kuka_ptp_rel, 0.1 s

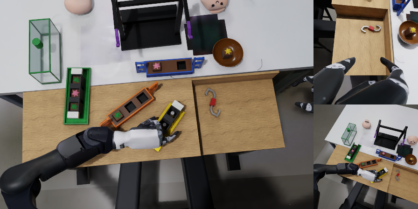R joints -58 -86 85 4 44 -11 5, 423 -398 170, 7 60 -80, 99 3 11, 45, tips -3 90 170, -5 152 186, -15 93 120, -33 96 122, -55 97 120. L joints -48 39 -75 0 104 -3 34, 382 -11 66, 70 -52 -49, -54 -83 13, 72, tips -2 95 161, -2 189 162, 8 104 106, 27 105 107, 46 109 109. Camera 223 20 1014, 23 -2 -97, -7 -100 0

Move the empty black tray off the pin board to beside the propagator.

R: GRIP(51.4)
L: PTP_REL {A1 0.06, A2 -0.09, A3 -0.02, A4 0.15, A5 0.08, A6 0.08, A7 0.06}
L: GRIP(78.5)
